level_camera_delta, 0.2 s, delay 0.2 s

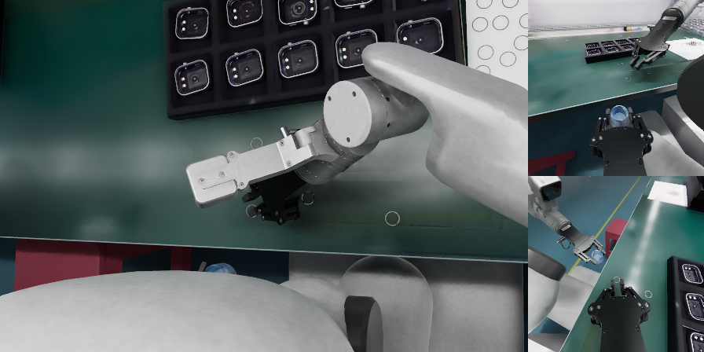R -286 656 8, -74 59 -33, -41 0 91, 13. L -368 710 -99, 21 42 88, 98 -3 -22, 42. Camera 702, -39 92 6, 92 39 0

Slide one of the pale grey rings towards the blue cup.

R494503496499500500499 L503506500500500500458
